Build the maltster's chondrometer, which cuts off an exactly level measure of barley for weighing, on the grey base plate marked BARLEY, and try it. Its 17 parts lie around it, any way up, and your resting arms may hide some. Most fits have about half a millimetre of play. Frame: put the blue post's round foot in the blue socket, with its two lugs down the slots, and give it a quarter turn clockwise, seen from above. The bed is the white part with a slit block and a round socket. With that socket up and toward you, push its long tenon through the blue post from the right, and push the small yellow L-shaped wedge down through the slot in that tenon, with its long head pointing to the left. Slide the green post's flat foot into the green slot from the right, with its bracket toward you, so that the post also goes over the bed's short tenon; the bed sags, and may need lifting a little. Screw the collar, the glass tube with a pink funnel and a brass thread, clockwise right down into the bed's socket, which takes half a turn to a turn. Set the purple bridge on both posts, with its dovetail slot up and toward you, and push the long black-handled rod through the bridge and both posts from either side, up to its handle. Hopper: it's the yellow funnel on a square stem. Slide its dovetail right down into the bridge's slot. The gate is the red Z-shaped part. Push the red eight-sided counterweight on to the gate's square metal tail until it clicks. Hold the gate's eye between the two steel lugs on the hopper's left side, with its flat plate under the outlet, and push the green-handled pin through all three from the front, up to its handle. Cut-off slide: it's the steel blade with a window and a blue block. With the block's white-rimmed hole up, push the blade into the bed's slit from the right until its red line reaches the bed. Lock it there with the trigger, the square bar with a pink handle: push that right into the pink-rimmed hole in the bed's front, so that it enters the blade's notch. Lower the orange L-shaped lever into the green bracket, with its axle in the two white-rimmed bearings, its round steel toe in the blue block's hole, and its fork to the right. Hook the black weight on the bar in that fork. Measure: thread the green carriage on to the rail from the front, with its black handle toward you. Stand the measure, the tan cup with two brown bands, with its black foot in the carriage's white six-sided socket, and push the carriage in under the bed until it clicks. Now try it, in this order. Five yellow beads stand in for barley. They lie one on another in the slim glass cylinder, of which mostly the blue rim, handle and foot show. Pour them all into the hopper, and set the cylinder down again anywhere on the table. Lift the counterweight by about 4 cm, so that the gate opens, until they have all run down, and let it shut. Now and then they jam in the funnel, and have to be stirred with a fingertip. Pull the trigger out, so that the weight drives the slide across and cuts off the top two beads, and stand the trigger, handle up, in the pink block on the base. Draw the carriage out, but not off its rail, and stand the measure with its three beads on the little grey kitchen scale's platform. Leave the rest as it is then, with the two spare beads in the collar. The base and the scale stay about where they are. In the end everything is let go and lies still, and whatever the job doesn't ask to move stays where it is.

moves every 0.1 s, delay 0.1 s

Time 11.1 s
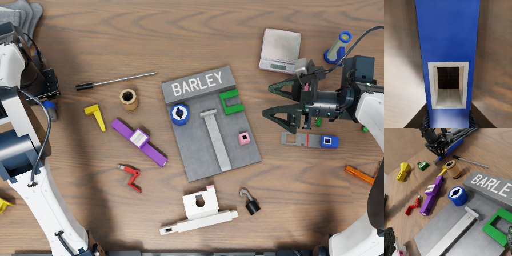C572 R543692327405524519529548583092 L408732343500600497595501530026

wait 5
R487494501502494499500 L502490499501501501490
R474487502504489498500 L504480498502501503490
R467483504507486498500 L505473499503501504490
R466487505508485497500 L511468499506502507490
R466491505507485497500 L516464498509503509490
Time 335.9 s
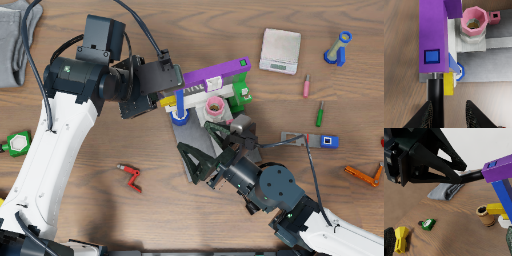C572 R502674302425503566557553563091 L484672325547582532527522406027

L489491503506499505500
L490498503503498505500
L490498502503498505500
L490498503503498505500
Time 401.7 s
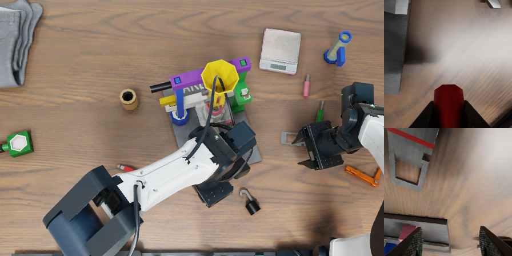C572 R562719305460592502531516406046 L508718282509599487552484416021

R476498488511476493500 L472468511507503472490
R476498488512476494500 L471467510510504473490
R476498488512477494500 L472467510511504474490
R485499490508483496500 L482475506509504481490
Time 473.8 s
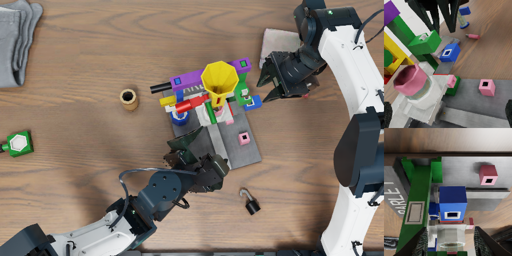C572 R542700336453587486529501404042 L513696305562525574558549435090

R527503504512492494517 L477506495488509496500
R534506505517488491508 L473503491483512493500
R535507500518485489500 L479504484480516490500
R529510497517482487500 L486504482478517489500
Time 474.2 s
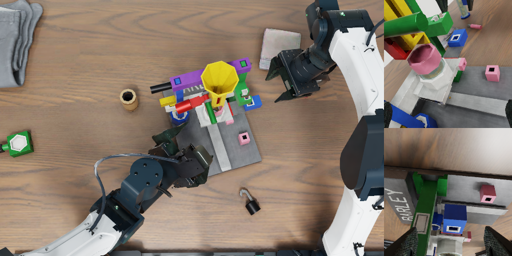C572 R550700339460591496537513408054 L503697307564533569558538428090

R525514496516481486500 L490501483477516487500
R523517495515481486500 L495494486478515485500
R522517494515481485500 L497485492480514483500
R522517494515482485500 L498485494480513482500
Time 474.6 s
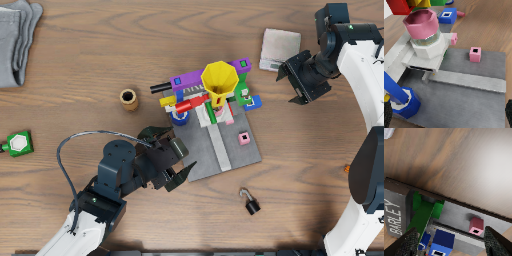C572 R557704340471595509555524420054 L496700305573542554555512417090

R520516494514482484500 L498489494480512482500
R519517494514483484500 L498491494479512482500
R518517494514483483500 L497491495479511481500
R518517493513483483500 L497490497481510480500
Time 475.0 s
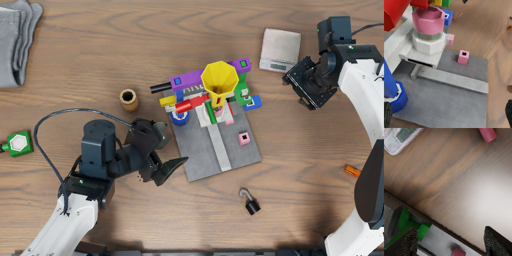C572 R562709341482595524571529436054 L493699306582541541550485415090

R517516492513483482500 L497490497481510480500
R516515493513484481500 L497490496481509480500
R516515492513485481500 L496488498483509479500
R516514493513486481500 L499488496489507484500
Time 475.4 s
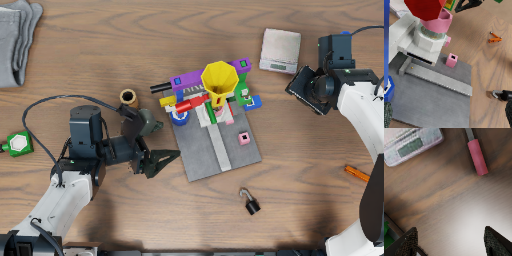C572 R567712342493591540584527453054 L490699308590533530542460418090

R515515492512487480500 L501490494494506489500
R514514492512488480500 L503490493497505493500
R514514491512489479500 L502493495498504495500
R512514491511490480500 L501494497498503496500
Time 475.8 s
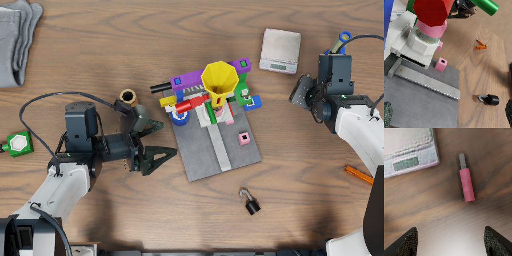C572 R573715343505581559594517469054 L490697307593528525536454419090

R509514491510490480500 L501496497499502496500
R506515492507492483500 L501496498500502497500
R503515492505493486500 L501498498
R502514492502495490500 L500500498
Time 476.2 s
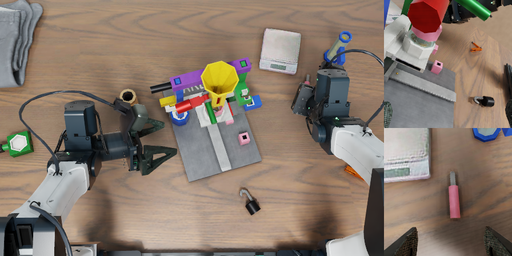C572 R576716344512571569597506476054 L491696307594526523533453418090

R501517492499497493500
R500520493497498496500
R500522495497499497500
R500523493496499498500
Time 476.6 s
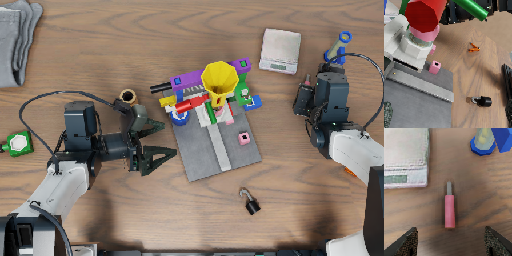C572 R577717346514568572598502479054 L491696307594525523533452419090

R499520491495500498500
R499517490495500499500
R499516490496500499500
R498516490496500500500
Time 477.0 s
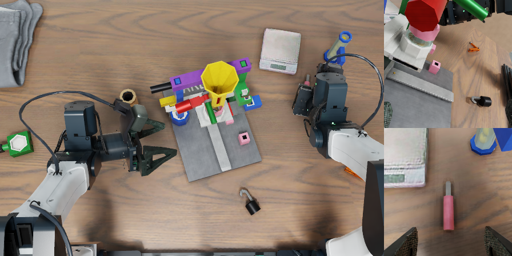C572 R577718345515569571598501479054 L491696307594525523533452419090

R498516490496500500500
R498514492496500500500
R498509495
R498504498
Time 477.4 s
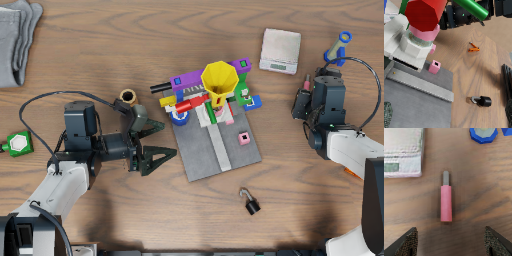C572 R577722343515571569598500479054 L491696307594525523533452419090

R499502499
hold
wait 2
R500506506
R500512513
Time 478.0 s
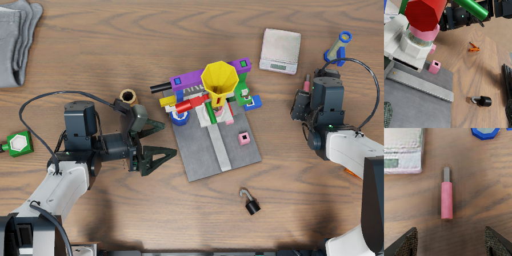C572 R577722344515571569598500479054 L491696307594525523533452419090

R501516516500499500500
R502510520
R502498521504499501500
R502494521504499501500
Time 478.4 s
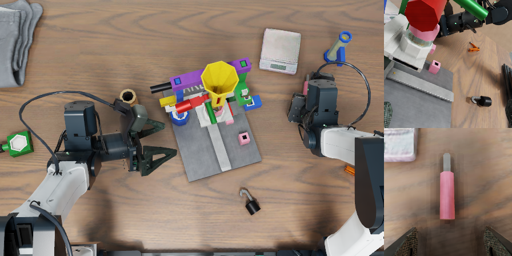C572 R577730345515573566598499479054 L491696307594525523533452418090

R501494520504499501500
R501496520504499501500
R501497519503499501500
R502496519503499501500
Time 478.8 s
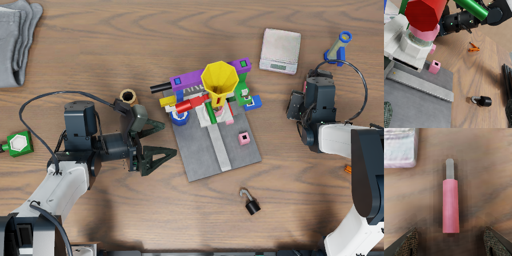C572 R576732348515572567598499479054 L491696307594525523533452418090

R502496517503499501500
R502497514
R503499513
R503499511
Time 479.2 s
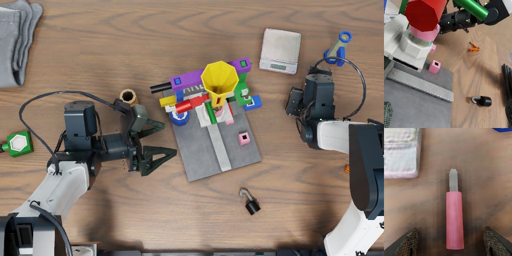C572 R576732350515571569598500479054 L491696307594525523533452419090

R503498509
R503498507
R503498507
R503498507
R503498507
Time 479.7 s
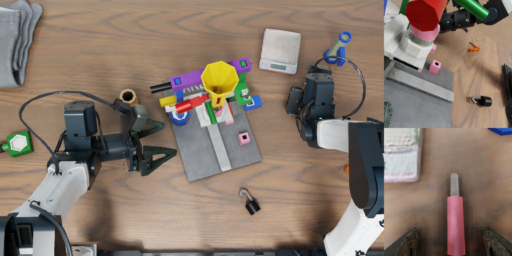C572 R577732351515571569598500479054 L491696307594526523533452419090

R502498506
R501498504
R500498502
R499498501
